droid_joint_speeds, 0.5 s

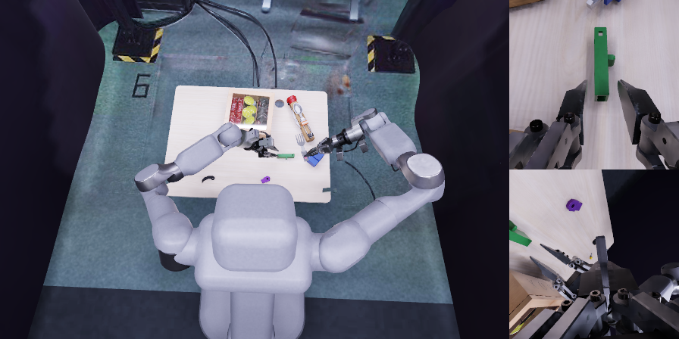R joints 31 35 -100 69 -100 12 81, 414 -205 180, -29 83 -49, -75 13 65, 8. L joints 14 -62 39 -82 -23 24 44, 465 -89 55, 4 -71 -70, -100 -5 0, 27. Camera -40 0 1374, 30 1 -95, 4 -100 0

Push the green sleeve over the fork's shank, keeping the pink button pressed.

[0.00, 0.00, 0.00, 0.00, 0.00, 0.00, 0.00, 1.00, 0.03, -0.13, 0.04, 0.14, 0.04, -0.04, -0.05, 0.68]
